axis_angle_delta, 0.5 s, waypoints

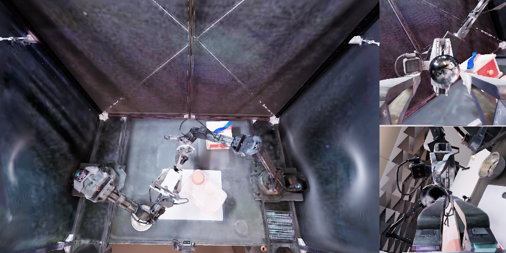R 41 55 218, -91 42 6, 14 43 -89, 5. L 9 64 235, 87 -48 13, -38 -81 -44, 62. Camera -164 3 1142, 42 -1 -91, 1 -100 1

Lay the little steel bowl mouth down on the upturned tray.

right position: 0.0 0.0 0.0; rotation: -0.63 -0.66 -0.41 0.7; gripper: 0.0
left position: 1.3 -1.2 0.2; rotation: -0.12 -0.46 0.88 1.8; gripper: 6.3
